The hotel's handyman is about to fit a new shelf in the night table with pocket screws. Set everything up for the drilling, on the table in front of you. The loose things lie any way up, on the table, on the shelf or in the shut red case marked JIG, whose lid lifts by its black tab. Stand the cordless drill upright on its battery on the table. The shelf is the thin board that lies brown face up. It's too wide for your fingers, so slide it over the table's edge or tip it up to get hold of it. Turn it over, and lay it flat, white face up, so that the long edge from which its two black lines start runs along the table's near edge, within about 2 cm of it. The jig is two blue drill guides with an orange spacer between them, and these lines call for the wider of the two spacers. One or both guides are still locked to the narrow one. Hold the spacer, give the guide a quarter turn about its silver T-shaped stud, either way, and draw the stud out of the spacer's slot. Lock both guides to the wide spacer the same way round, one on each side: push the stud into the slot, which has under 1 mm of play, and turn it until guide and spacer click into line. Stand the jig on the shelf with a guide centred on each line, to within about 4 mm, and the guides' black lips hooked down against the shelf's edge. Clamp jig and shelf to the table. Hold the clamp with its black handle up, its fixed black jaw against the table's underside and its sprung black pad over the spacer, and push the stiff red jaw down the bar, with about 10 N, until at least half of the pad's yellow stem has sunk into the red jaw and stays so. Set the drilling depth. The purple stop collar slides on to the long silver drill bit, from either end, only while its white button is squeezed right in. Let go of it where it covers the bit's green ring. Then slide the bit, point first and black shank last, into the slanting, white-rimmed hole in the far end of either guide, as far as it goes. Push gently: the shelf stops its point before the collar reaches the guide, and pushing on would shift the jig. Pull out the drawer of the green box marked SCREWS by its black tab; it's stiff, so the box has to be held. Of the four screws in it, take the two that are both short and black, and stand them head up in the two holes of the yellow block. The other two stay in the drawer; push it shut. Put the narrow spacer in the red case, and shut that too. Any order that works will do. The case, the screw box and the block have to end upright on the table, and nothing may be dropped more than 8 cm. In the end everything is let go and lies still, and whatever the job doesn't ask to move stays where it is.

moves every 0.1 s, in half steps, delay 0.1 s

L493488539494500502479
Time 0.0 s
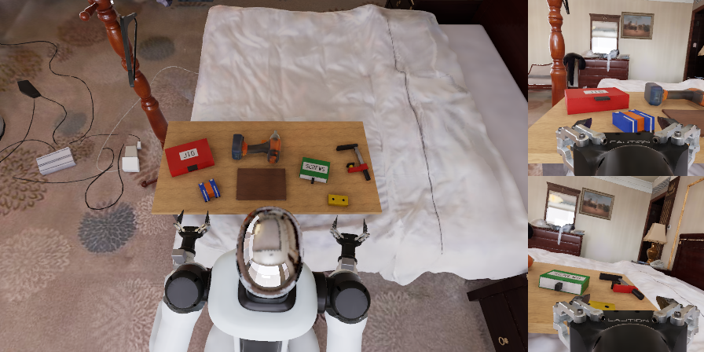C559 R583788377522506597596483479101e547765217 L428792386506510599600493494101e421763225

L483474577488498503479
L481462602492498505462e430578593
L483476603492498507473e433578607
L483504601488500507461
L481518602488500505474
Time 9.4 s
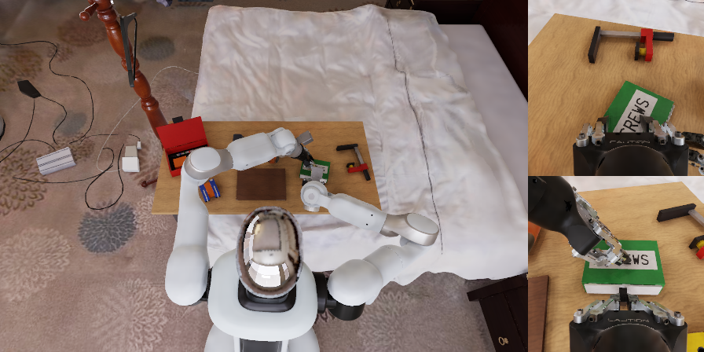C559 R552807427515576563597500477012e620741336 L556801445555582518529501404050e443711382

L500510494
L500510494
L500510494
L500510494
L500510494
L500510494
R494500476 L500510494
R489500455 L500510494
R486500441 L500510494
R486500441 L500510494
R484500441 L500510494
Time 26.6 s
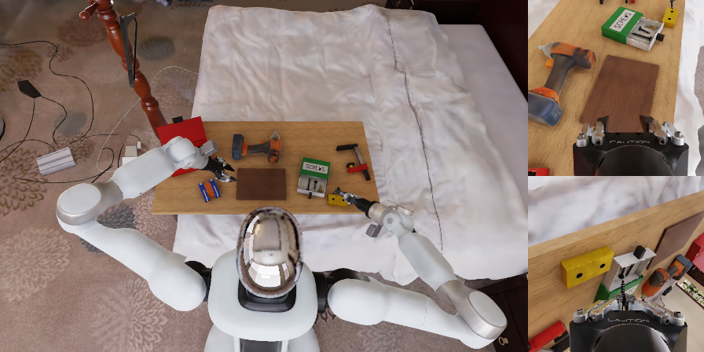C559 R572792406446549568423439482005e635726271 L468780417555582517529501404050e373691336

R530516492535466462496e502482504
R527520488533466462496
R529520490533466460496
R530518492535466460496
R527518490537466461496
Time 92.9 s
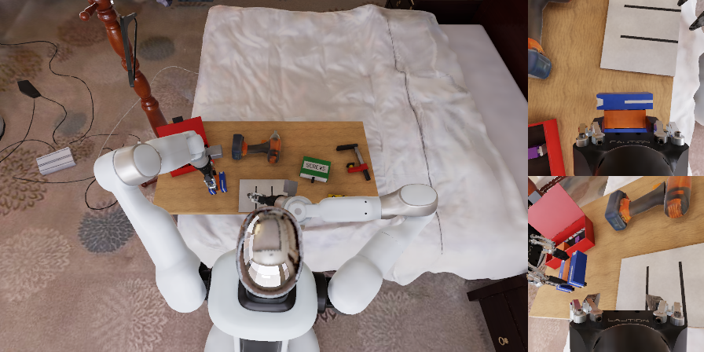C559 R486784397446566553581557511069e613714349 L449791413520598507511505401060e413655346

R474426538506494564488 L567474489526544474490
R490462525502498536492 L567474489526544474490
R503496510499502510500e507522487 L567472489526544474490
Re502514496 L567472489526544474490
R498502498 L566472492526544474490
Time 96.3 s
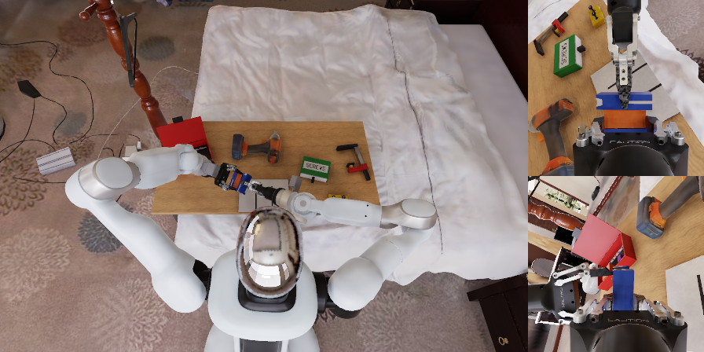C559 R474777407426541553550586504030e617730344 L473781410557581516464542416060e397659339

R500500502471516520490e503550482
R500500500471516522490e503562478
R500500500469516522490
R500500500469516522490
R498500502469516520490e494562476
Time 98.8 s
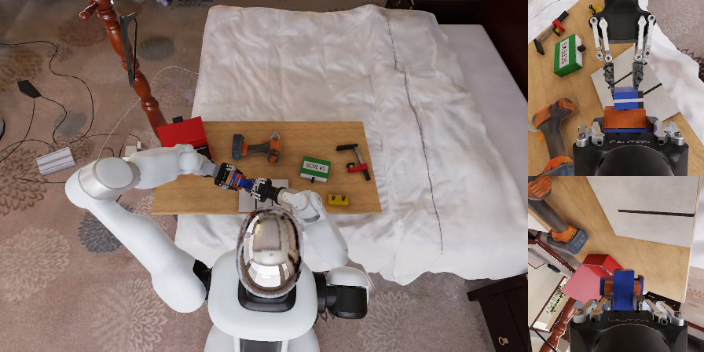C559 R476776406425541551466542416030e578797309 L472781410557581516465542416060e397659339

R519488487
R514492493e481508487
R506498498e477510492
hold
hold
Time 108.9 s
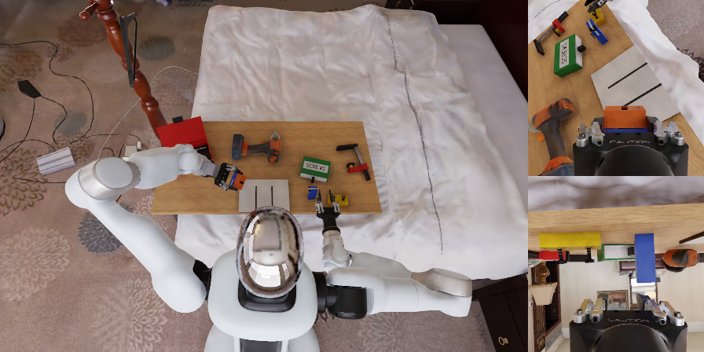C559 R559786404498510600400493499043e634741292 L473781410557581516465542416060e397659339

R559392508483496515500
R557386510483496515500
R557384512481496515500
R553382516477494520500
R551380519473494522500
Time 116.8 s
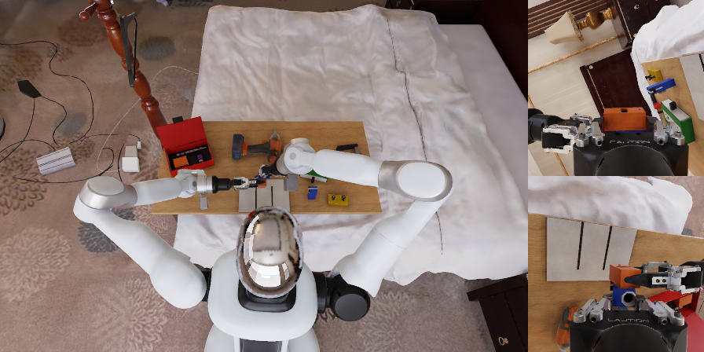C559 R494764407458585531409462481030e595662340 L497766400600506507492593535060e378699347

R504502502497488538490
R504500504497488538490
R504500504499488538490
R504500506499490538490
R504500506497490538490
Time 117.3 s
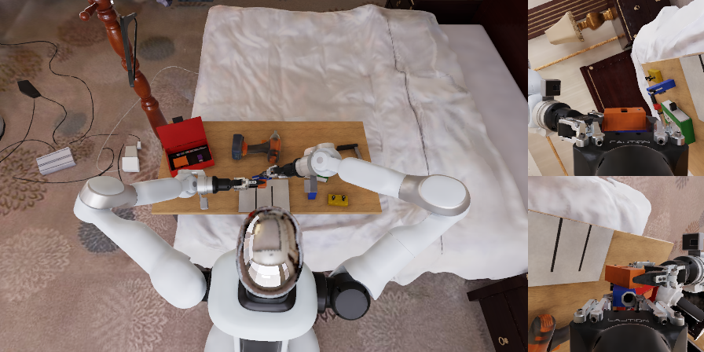C559 R494764407429566523430435470030e613679337 L497766400600506507492593535060e378699347

R504500506497488538490
R504500506497488538490
R504500506497488538490
R504502506497488538490
R504502506497488538490
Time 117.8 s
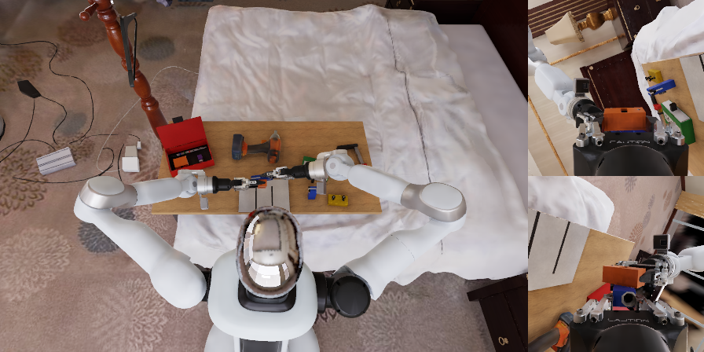C559 R494764406408539511460415465030e619695339 L497766400600506506492593535060e378699347

R505502508498488536490
R503502508498488536490
R503502508497488538490
R505502508497488538490
R503504508498488536490e461558545
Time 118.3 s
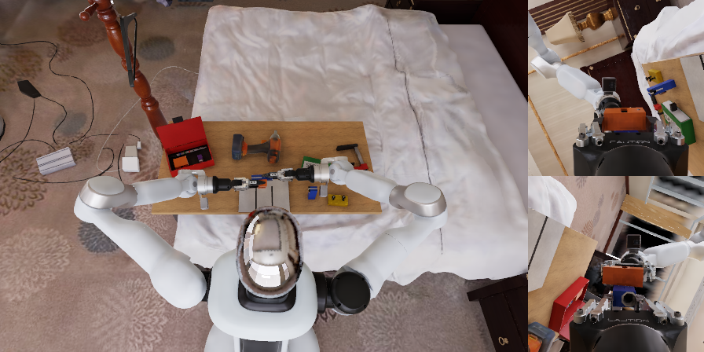C559 R494763406400506498495407463030e616709346 L498766399600506506492593535060e378699347

R503504508499494522490e474532528
R503504508498500506490
R503496510
R503494514
R503492518 L502496498
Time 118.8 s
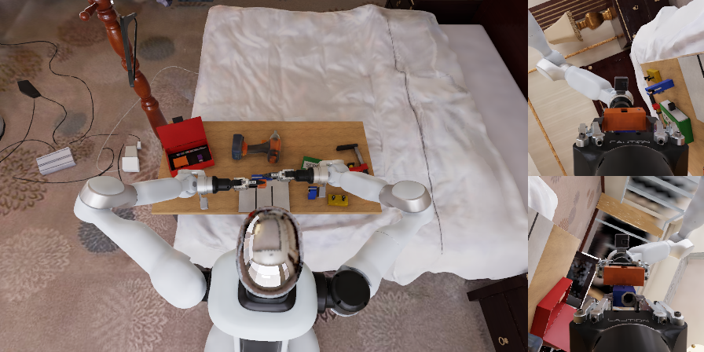C559 R494764407400493494508407464030e611715352 L497767400600507507491593535060e378699347

R503490522 L502496496
R504488530 L502498496
R507484538 L504498494
R503488520
R499492508
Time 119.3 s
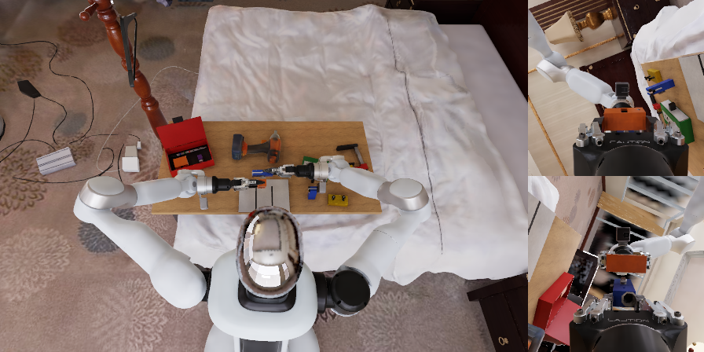C559 R495763412400494495508407464030e609715353 L497766400600506507492593535060e378699347

R498496502
R498496502
R500496502
R500496500
hold
hold
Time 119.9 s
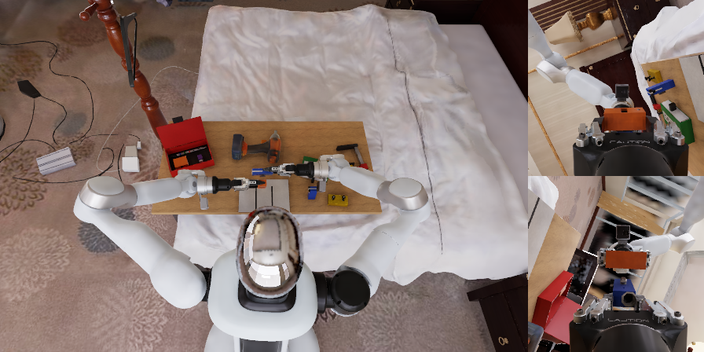C559 R495762412400493495508407464030e609715354 L497766400600506507492593535060e378698346

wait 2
L458498495509512521490
L413496492519524545490
L389490520526524552490
L392498529526524552490
L397510545526526554490e549414509
L400516559526526554490e572412531
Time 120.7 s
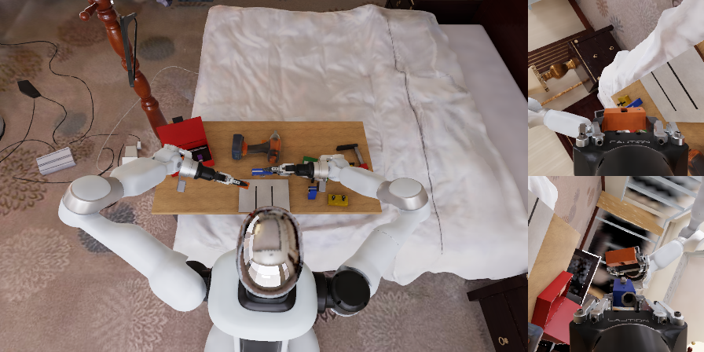C559 R494762412400493495508407464030e609715354 L476767399589544489468578554060e379685340

L401528573524526555490
L403532581524524553490
L414536588521522549490
L420538590521522547490e596472560
L424542595519520545490e599486564
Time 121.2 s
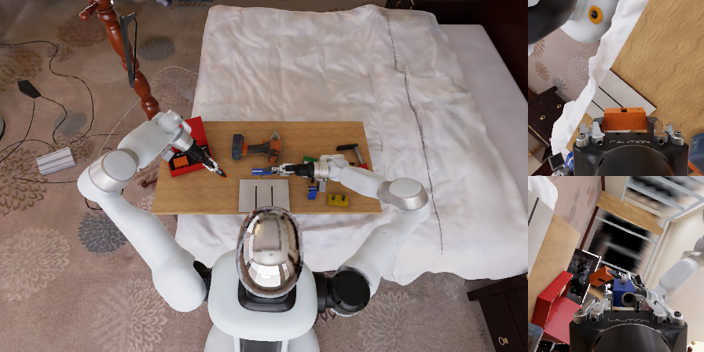C559 R494762412400493495508407464030e609715354 L454775417557581485455546577060e397671351

L424544595517520545490
L432546597517518539490
L441546600516518535490
L445546602514516535490
L449546604514514533490e574558559
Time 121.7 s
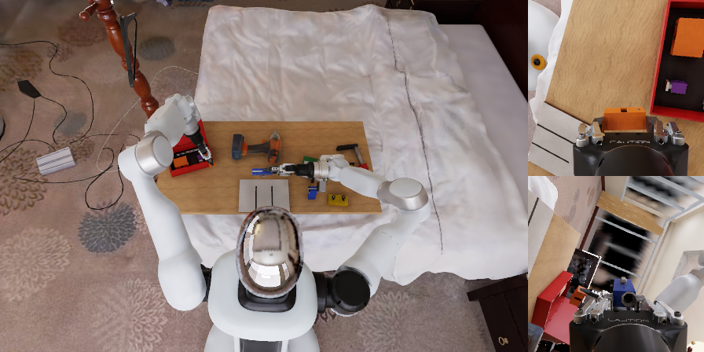C559 R494762412400493495508407464030e609715354 L438786440523597492459517589060e417675365

L453546605514514531490
L449548606514514533490
L468528564509508519490
L488508523502502506490
L490496507
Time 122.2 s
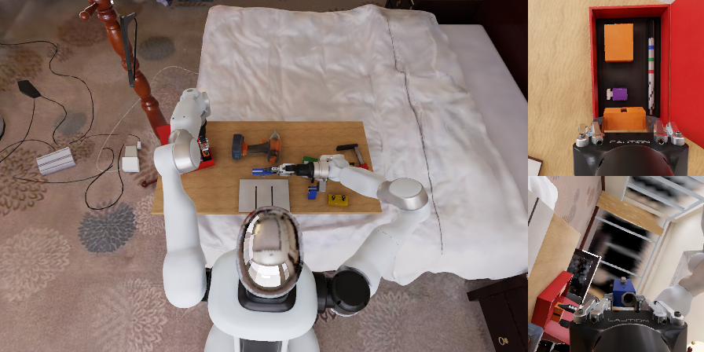C559 R494762412400493495508407464030e609715354 L429795461500600500467501594060e431689376

L492502503
L494502500
L496502500
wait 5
L500518500
L500536502
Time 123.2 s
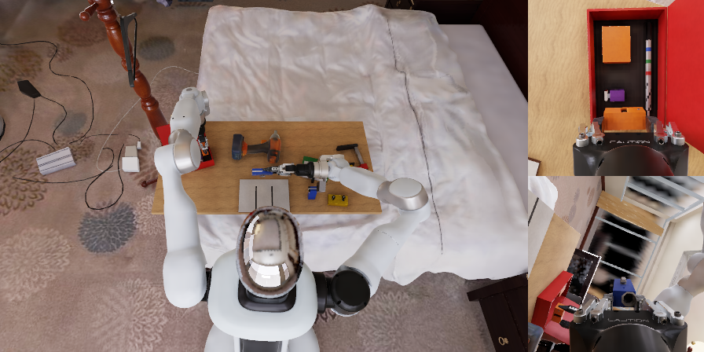C559 R494762412400493495508407464030e609715354 L428795461500600500466500594060e431690377

L502544500
L504538500
L504534502
L502536502
L502526502
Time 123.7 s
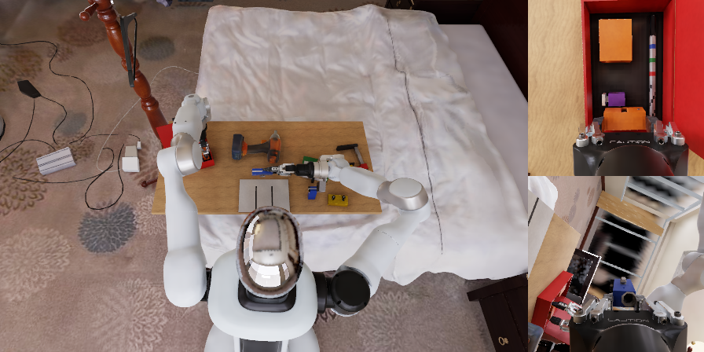C559 R494762412400493495508407464030e609715354 L428804461499600499466500594060e431695378

L502512502
L504502504502500500514e488498497
L504500502502502500509e488498497
L506502498502500498508
hold
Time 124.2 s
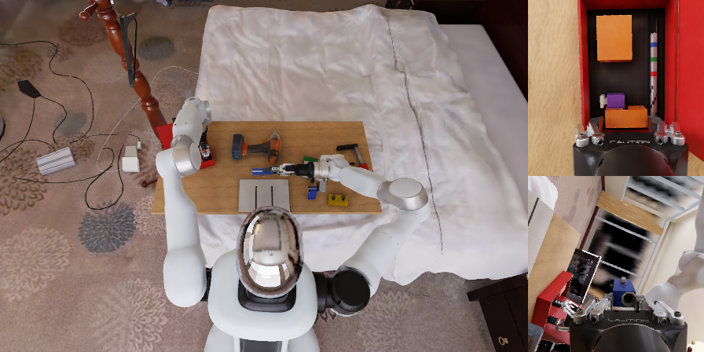C559 R494762412400493495508407464030e609715354 L428808461499600500466500594068e430697379

hold
hold
hold
hold
hold
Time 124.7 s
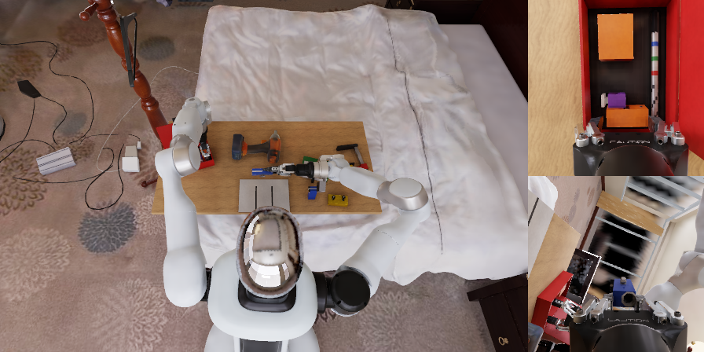C559 R494762412400493495508407464030e609715354 L428808461500600500466500594068e430697378

hold
L500466504
L498432504
L490426505504486498500
L482446497506472498500
L471478480506454496500
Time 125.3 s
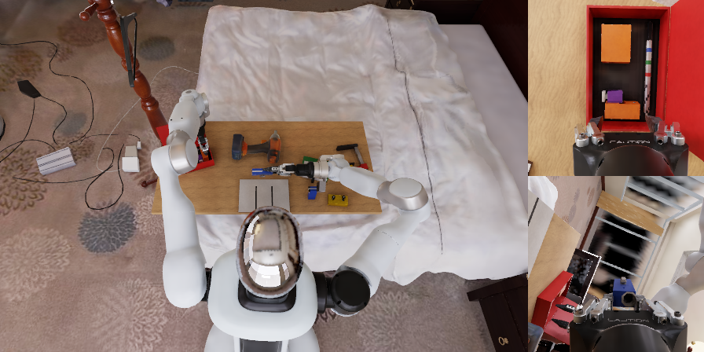C559 R494762412400493495508407464030e609715354 L428797462500600502463498593068e429691377

L468492472508440493500
L466500466510436493506
L466500464510438493506e461450463
L470500464507438491507e476452466
L458500465508436495500
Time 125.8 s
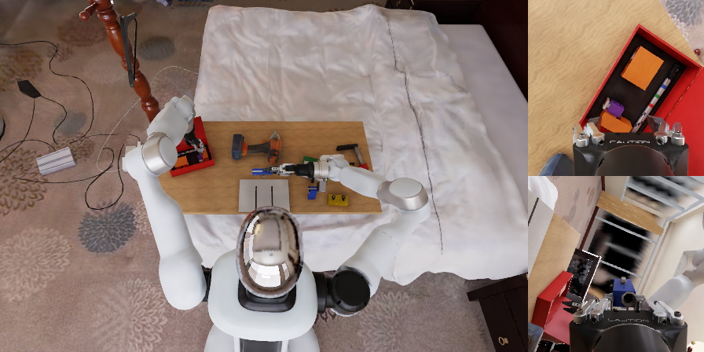C559 R494762412400493495508407464030e609715354 L419794457502599512421495561073e417679368

L458500465508436495505
L459500463508438495500e504456472
L456500467508438497505
L456500465510436495500
L458500467510436495500
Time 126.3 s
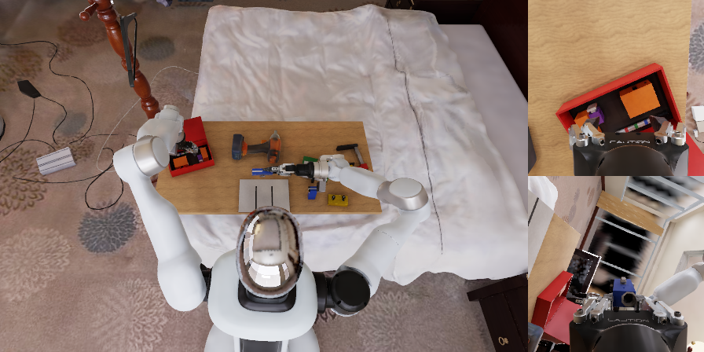C559 R494762412400493495508407464030e609715354 L408793450497598522400497500080e415668360

L458500465508436495500
L476500478504464498500e481490483
L491500491500492500500e479500489
hold
hold
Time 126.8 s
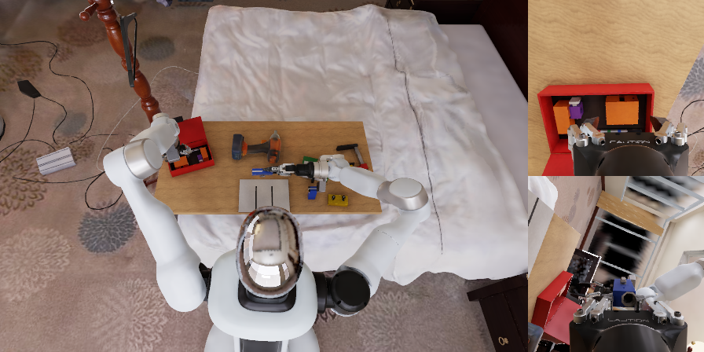C559 R494762412400493495508407464030e609715354 L402793445492597524406500467082e412664356

hold
hold
hold
hold
hold
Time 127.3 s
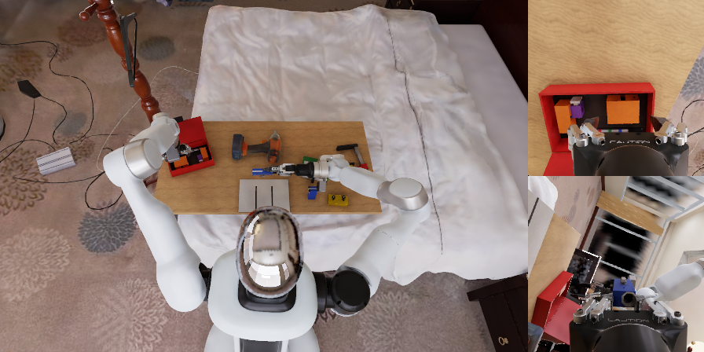C559 R494762412400493495508407464030e609715354 L402793445492597525406500467082e412665356

hold
L497530508
L495560516
L493568515
L493554515e475546520
L495528510e472530506
L498514504
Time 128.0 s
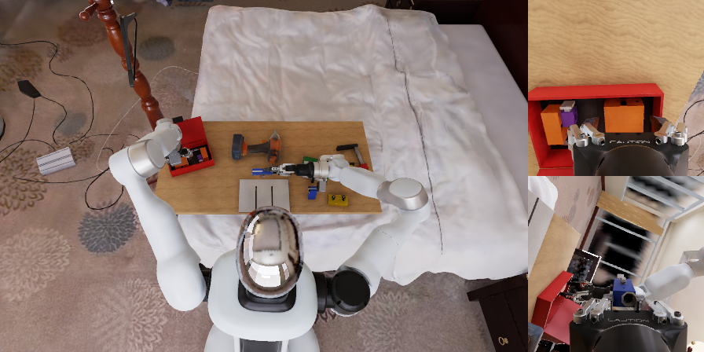C559 R494762412400493495508407464030e609715354 L401804448491597524405500468082e411672361

L500502504502500502460
L498500502502500502460
L502502498500500500460
L502500498498500500460
L502500498500500500460
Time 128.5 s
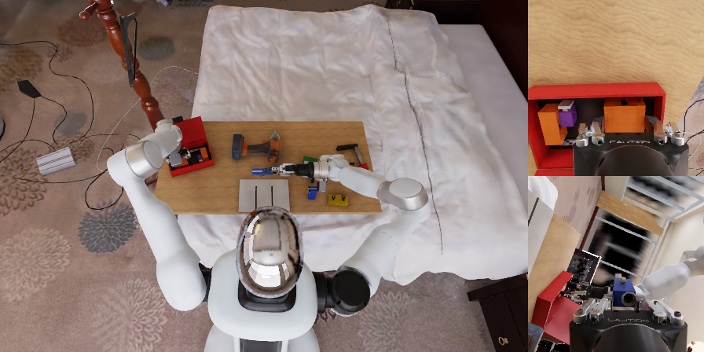C559 R494762412400493495508407464030e609715354 L401806449491596525405500467060e409674361

L500500498500500500460
hold
hold
hold
hold
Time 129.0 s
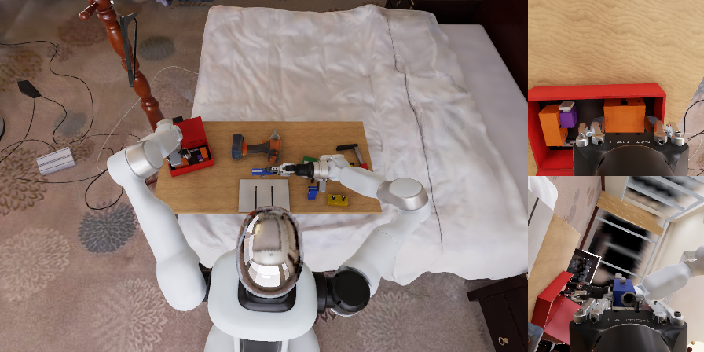C559 R494762412400493495508407464030e609715354 L401806449491596525405500467060e409674361

R499492518510502499490 L500470500
R498484536520504499490 L500438500
R499480540540510499490 L520424507501494490490
R500480534556512498490 L544430503499492482490
R502482526558514498490 L574448501496486468490
R500480526558514498490 L596458504493482458490e473506488
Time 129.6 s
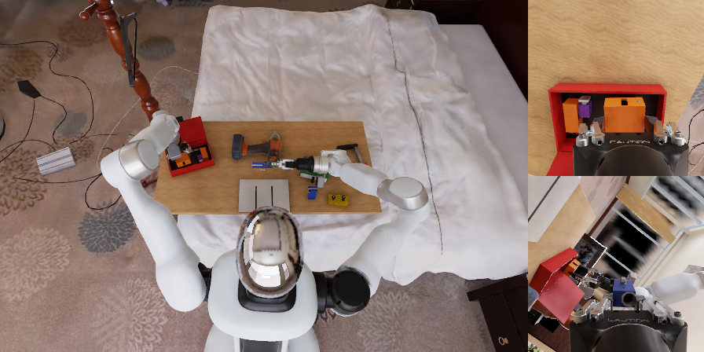C559 R495759420400495500504423436030e609715354 L408793447500598522407509463060e407669357

R500482524560514498490 L604466501491482455490e472518496
R500480524560514498490 L606468503489480453490
R500480524560514498490 L606470499485482455490
R500480524560514498490 L608468501485482453490
R500480524558512498490 L614464502483482453490
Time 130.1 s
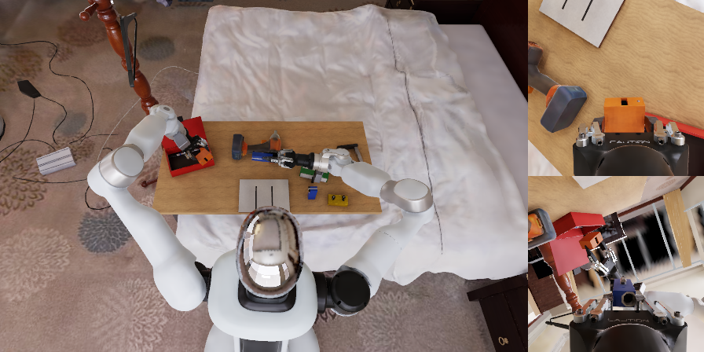C559 R495756425401495509493463407030e611714352 L431786445532594514422534447060e397676355

R502480524558512498490 L610466501479484455490
R502482526560514498490 L606470499477484457490
R500482526560514498490e504526496 L602472499477486459490
R498490524550512499490e513568485 L604472497473488460490e496562524
R504492526540512501490 L606472497471488460490e494574526
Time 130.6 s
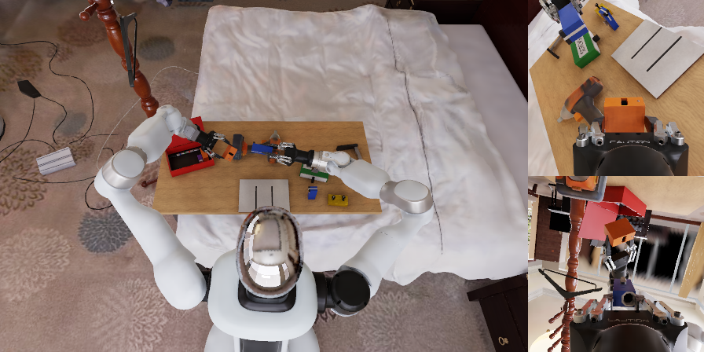C559 R494752431402490517481521404030e611717351 L462777444568573503451548427060e395688360

R506512526522508503490 L606468499471490458490
R504524526510504503490 L606468499469492460490
R499522516 L608472497467494462490
R499508508 L608472495467496462490e526574532
R500498504 L564484500480498477490e513552517
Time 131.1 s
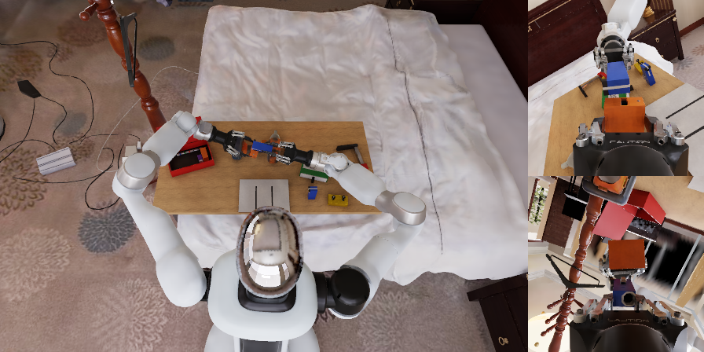C559 R495755436403487519477535409030e612732349 L489769442589544492473538411060e398703367

L520494505493498490490
L499492508
L500496504
hold
hold
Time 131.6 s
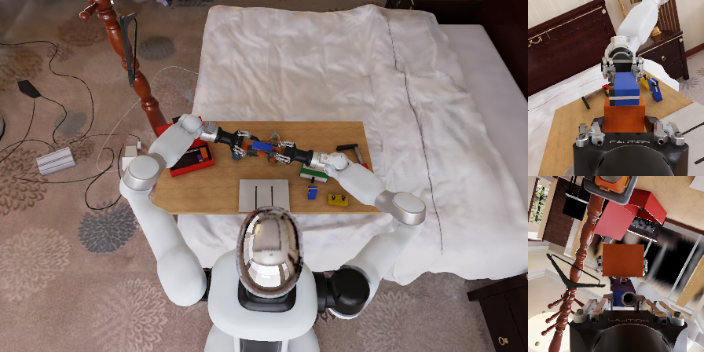C559 R495755436403487519477535409030e612733349 L495768442592537490477535409060e399709369

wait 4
L500500498
L498500496
L498500494
L498498496
L498498496e487512493
Le488512495
hold
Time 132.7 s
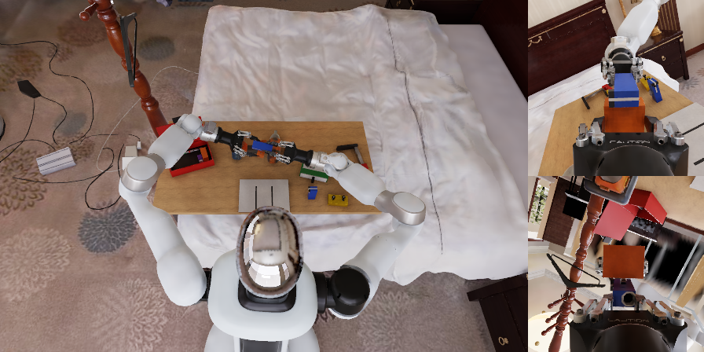C559 R495755436403487519477535409030e611733349 L494768442592537491477534409060e398710368

hold
hold
hold
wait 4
L500496498
L500490496
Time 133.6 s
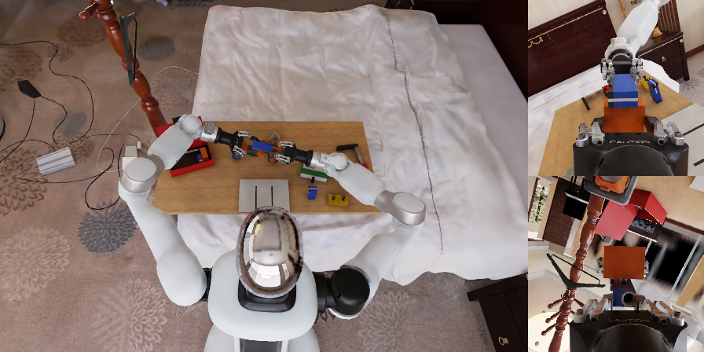C559 R495755436403487519477535409030e611733349 L494768441592537490477534409060e397710368

L500486496
L502486498
L502488496e487508493
L502488496e485510491
L502490498
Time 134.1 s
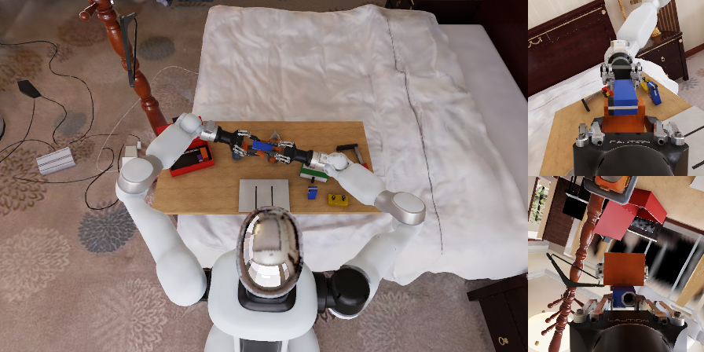C559 R495755436403486519477535409030e611733349 L494765440592538490476534409060e396710367

L502494498
L502496498
L502496498
L504496498
L504496498
L502496498
L502496498
L502496500
L504498500
L502498500
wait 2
L502498500502484494490
L502498500501470488490
R498504496 L497500492501464486490
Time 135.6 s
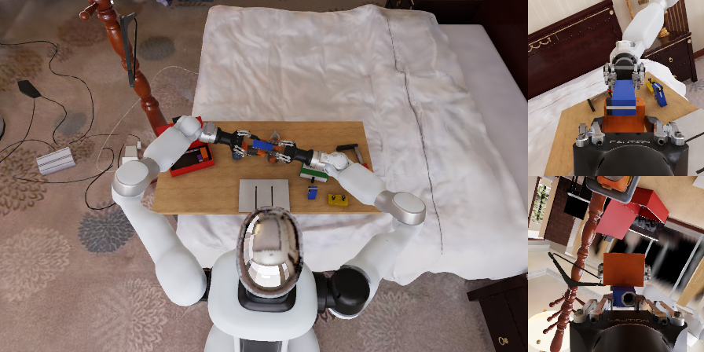C559 R495754437403486520476535409030e611733349 L495764441594534498485535408060e392710363

R498504496 L497500492501464486490
R498502494 L499498492501464486490
R498502496 L499498492503464486490
R498502496 L500498494503464486490
R498502496 L500498494501464486490
